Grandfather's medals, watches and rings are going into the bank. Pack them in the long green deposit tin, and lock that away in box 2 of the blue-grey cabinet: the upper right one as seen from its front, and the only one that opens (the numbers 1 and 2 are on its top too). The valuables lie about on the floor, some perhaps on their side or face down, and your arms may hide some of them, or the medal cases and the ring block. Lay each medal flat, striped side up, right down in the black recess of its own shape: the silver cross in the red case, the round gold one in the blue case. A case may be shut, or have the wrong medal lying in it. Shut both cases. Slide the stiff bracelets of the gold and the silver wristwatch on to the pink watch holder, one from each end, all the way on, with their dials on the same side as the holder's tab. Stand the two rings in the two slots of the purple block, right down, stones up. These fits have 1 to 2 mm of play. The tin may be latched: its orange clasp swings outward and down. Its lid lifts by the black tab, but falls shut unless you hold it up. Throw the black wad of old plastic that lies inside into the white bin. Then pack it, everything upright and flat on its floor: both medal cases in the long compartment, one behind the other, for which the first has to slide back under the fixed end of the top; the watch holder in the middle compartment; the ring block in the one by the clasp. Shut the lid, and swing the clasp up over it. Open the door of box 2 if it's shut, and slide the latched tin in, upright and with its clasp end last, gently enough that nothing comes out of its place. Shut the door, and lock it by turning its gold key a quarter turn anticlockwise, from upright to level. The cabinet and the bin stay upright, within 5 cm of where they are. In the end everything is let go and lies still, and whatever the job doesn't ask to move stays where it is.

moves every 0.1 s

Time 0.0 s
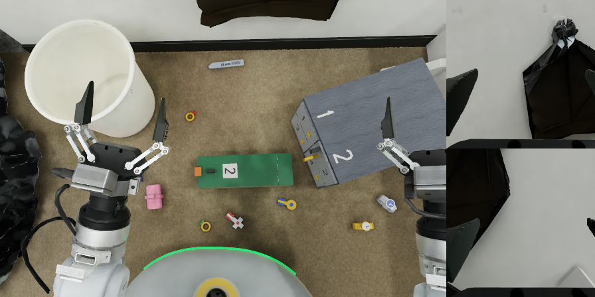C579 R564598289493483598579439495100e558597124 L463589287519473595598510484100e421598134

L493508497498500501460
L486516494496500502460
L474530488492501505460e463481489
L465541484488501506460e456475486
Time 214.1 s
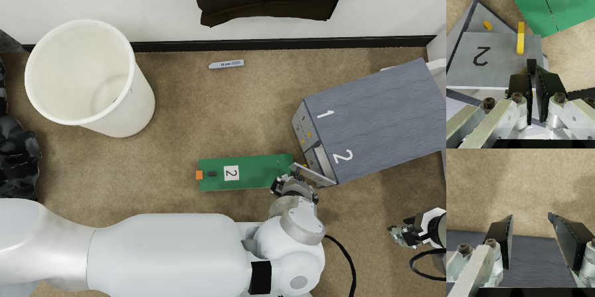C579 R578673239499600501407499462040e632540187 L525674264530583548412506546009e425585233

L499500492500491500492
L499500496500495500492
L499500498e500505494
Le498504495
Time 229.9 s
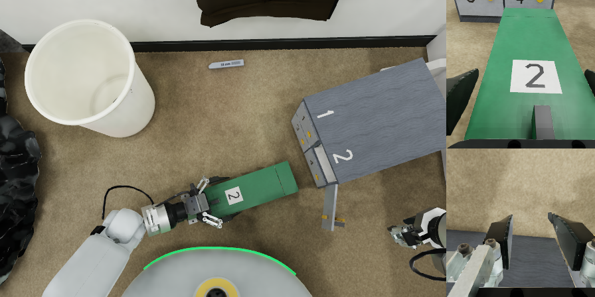C579 R578673239499600501407499462040e632540187 L495700253585539535537500407099e414605183

L500502497
L499501498
L500501498
L500501498
L499501498
L496495497499500503500
L492490496498500506500
L484484493497501513500
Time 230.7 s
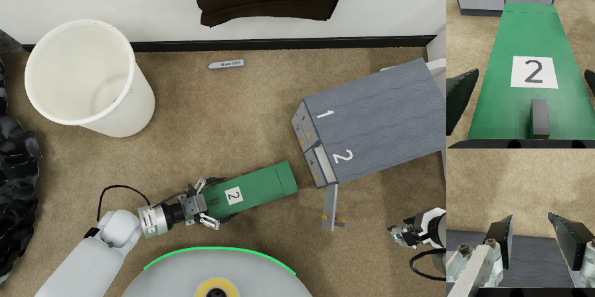C579 R578673239499600501407499462040e632540187 L491699252581547534538500408099e408603178

L478483490495501518500
L478482489495502518500
L480485489495502518500
L486489493497501513500
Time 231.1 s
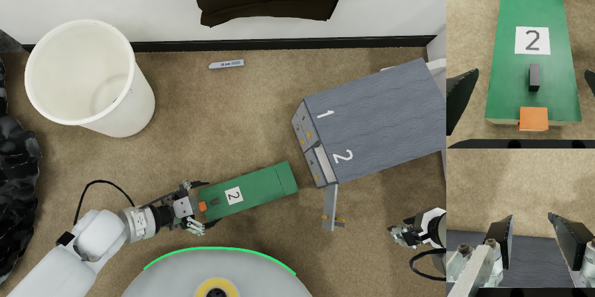C579 R578673239499600501407499462040e632540187 L481696249565570529537504407099e393595170

L492491495498501508500
L496497496498501504500
L499498499
hold
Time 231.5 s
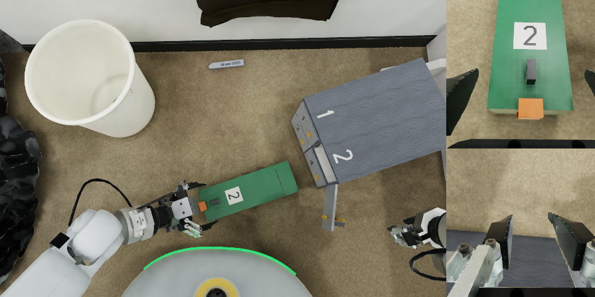C579 R578673239499600501407499462040e632540187 L480694248562574527536504407099e391593170

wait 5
L505505503
L511511504
L518518506
L522523507
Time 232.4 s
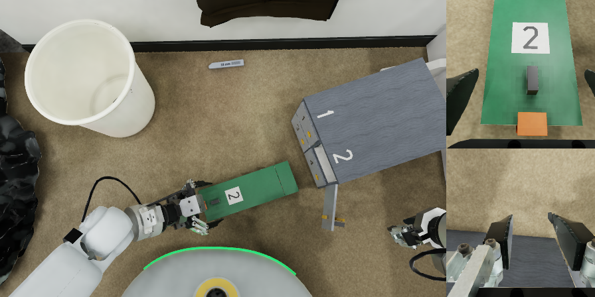C579 R578673239499600501407499462040e632540187 L485700249562574526535504407099e395596172

L522523508
L521522508
L515517507
L511512505
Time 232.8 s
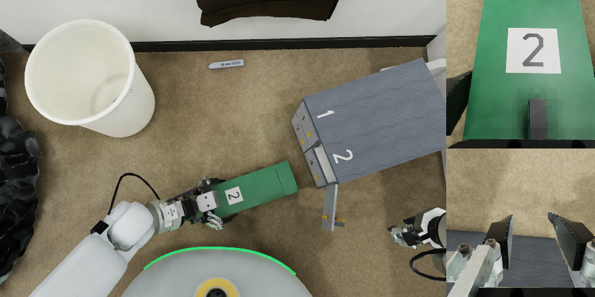C579 R578673239499600501407499462040e632540187 L492706252562574526535504407099e403601177

L505507503
L502502501
L501501501
hold
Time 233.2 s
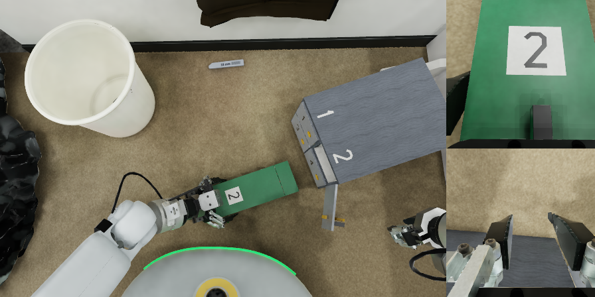C579 R578673239499600501407499462040e632540187 L493708252562574526535504407099e404602178

L501500501501500500477
L502500500501500500477
L501500499500500500484
L501500500500500500488
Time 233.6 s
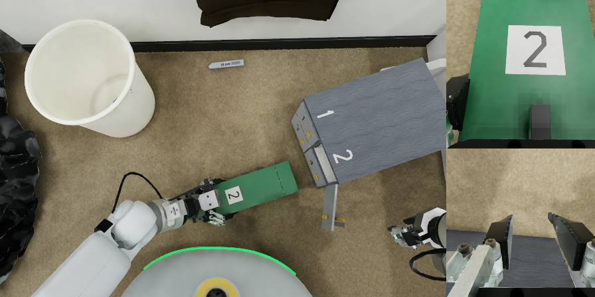C579 R578673239499600501407499462040e632540187 L493708252562574527535504407089e404602178

L501500500500500500488
L501500500500500500488
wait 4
L500496500
L500492500
L500487500
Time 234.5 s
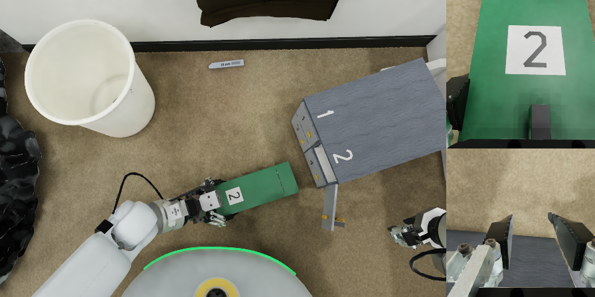C579 R578673239499600501407499462040e632540187 L493708252561575526535504407089e404602177

L500483501
L501480503
L501480503
L500486503
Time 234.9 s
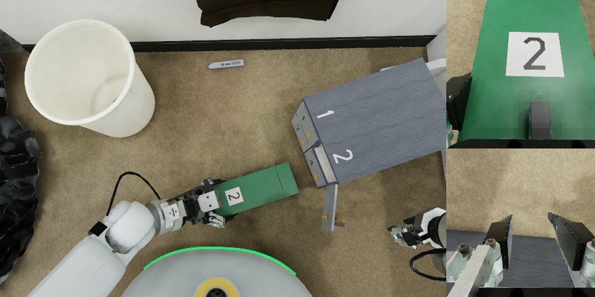C579 R578673239499600501407499462040e632540187 L493702252561575526535504406089e401600175

L500493503
L499496502
L499497502
L499497502
L499497502
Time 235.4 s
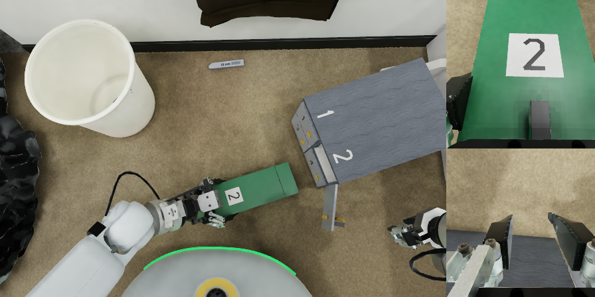C579 R578673239499600501407499462040e632540187 L493701252561575526535504406089e401600175

L500497502
L500498502
L501498501
hold
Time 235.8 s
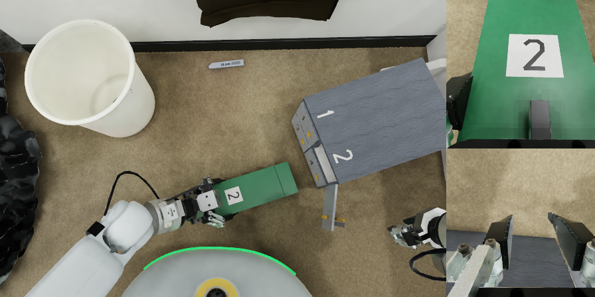C579 R578673239499600501407499462040e632540187 L493701252561574527535504407089e400600175

hold
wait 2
L500507500
L500514500
L499518500
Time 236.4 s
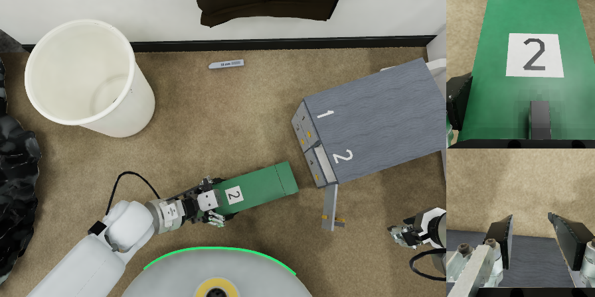C579 R578673239499600501407499462040e632540187 L493702252562573527535504407089e401600176

L499518499
L498515499
L499512499
L499508499
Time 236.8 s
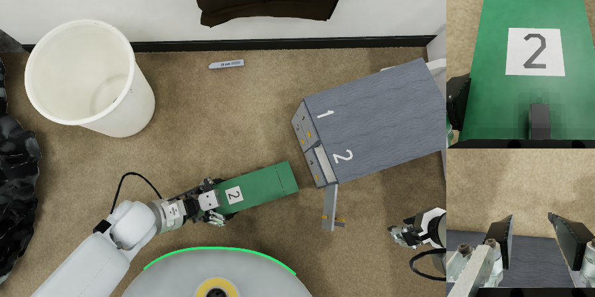C579 R578673239499600501407499462040e632540187 L493707252562574527536504407089e404601177

L500505499
L500503499
L500503499
L500503499
L500503499
L500502499
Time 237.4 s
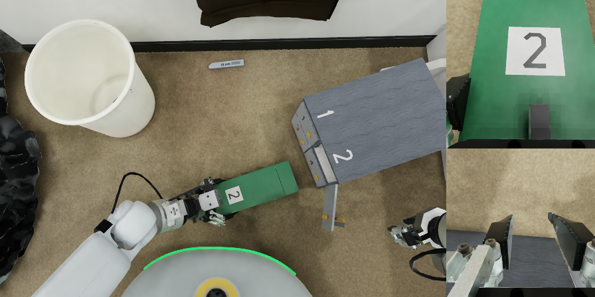C579 R578673239499600501407499462040e632540187 L493708252562574527536504407089e404602177

hold
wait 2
L500500499500500500514
L500500499500500500512
L500500499500500500509
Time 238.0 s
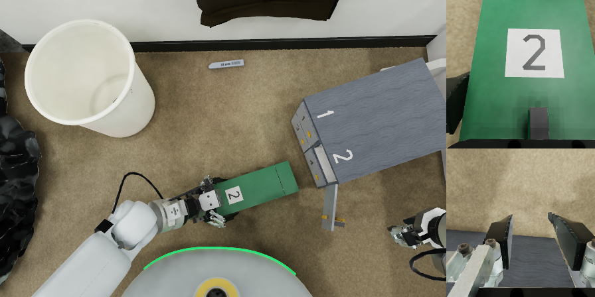C579 R578673239499600501407499462040e632540187 L493708252562574527535504407098e404602177

hold
hold
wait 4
L501501501499500504500
L503501502498500507500
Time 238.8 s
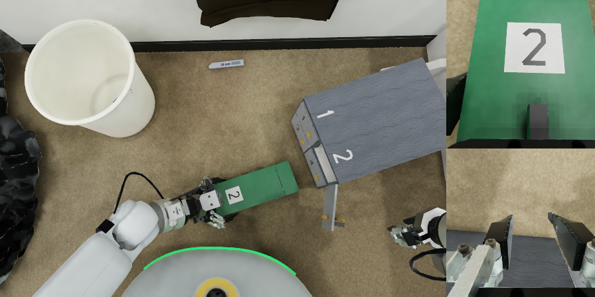C579 R578673239499600501407499462040e632540187 L493709252559576526536505407099e404602177

L508498503497501509500
L510497506496501511500
L511494507498501508500
L510494506499501505500
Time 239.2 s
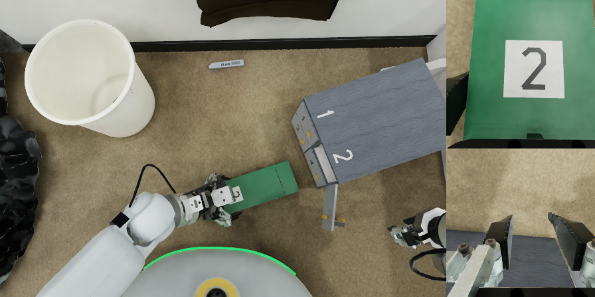C579 R578673239499600501407499462040e632540187 L495709253547586522534505406099e406602180

L504498503499501503500
L504498503
L502499502
hold
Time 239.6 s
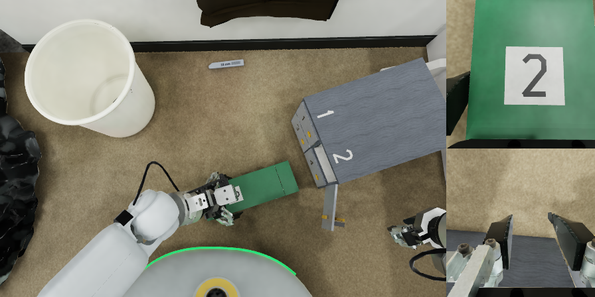C579 R578673239499600501407499462040e632540187 L496709253546586521533506406099e407603181

hold
hold
L500499501500500500477
L500500500500500500477
L500500500500500500484
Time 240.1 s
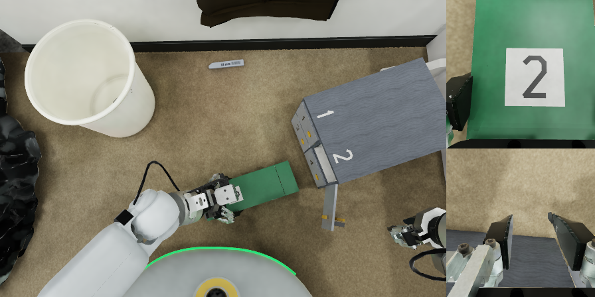C579 R578673239499600501407499462040e632540187 L497709253546586521533506406089e407603181

L500500500500500500488
L500500500500500500488
L500500500500500500488
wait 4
L500495500
L500490500
L500481501
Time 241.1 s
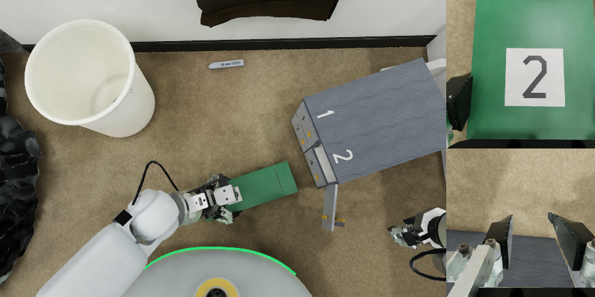C579 R578673239499600501407499462040e632540187 L496707253544587521533505406089e406602181

L503474502
L504472504
L504475503
L504485502
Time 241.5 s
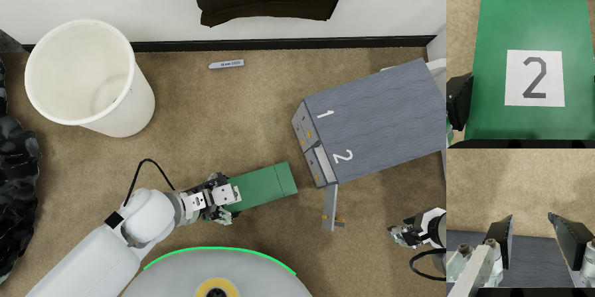C579 R578673239499600501407499462040e632540187 L495699253544587521533506406088e402601180

L504492502
L503495501
L503496502
L503496502
L502496502
L502496502
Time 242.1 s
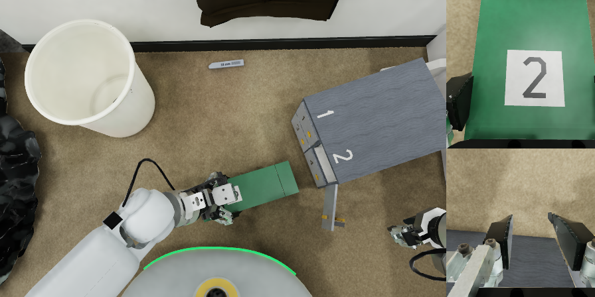C579 R578673239499600501407499462040e632540187 L496698253545587521533506406088e402600179

L502498501
hold
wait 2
L502491501501499498490
L505482501501499497490
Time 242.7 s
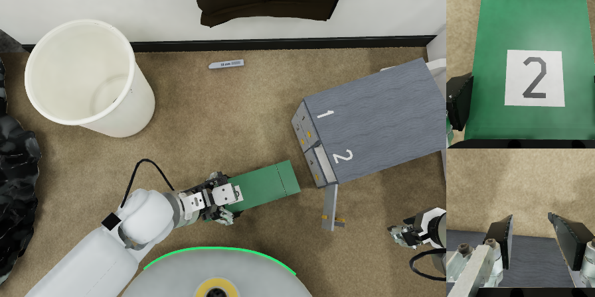C579 R578673239499600501407499462040e632540187 L497696253546586522534505406088e402600178

L508475502502500496490
L509471503502500495490
L509471503502499495490
L509473503502499496490
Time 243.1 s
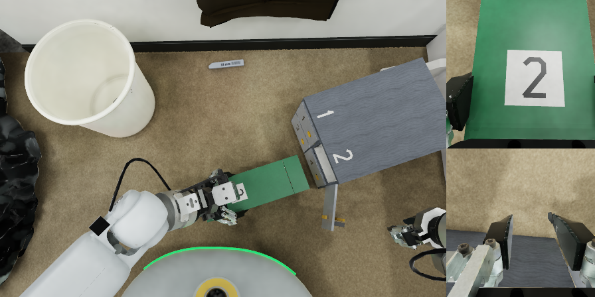C579 R578673239499600501407499462040e632540187 L500685254552582524535505407088e399599176

L513479504
L517484506
L518487507
L517487507
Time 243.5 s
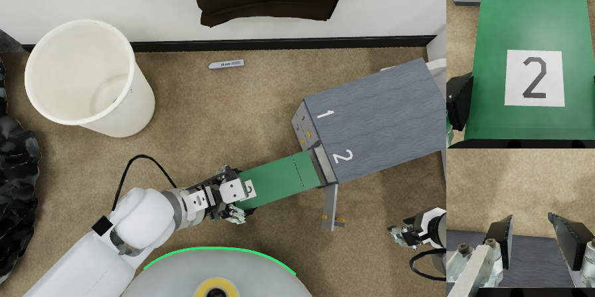C579 R578673239499600501407499462040e632540187 L505679256553581525536505407088e401600177

L510493505
L505497503
L501499501
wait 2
L506500503
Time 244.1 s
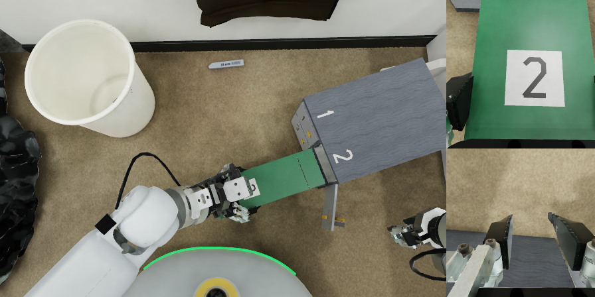C579 R578673239499600501407499462040e632540187 L507678256553581525536505407088e402600178

L511501505501500498490
L513501505
L511503504
L510502505
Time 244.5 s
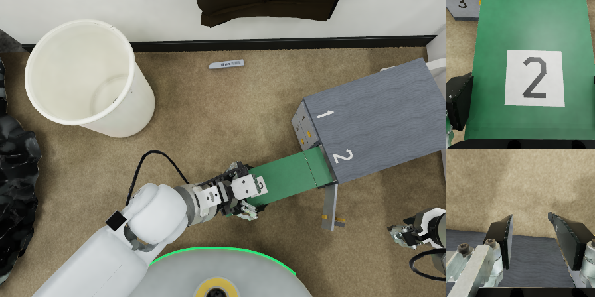C579 R578673239499600501407499462040e632540187 L512678258554580525535505407088e405602179

L511500505
L512501506
L515501507
L524502510
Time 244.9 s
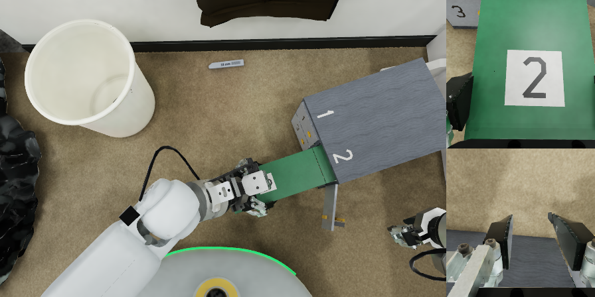C579 R578673239499600501407499462040e632540187 L518679260554580525536505407088e410604182

L532502513
L538501514
L537502515
L536503515
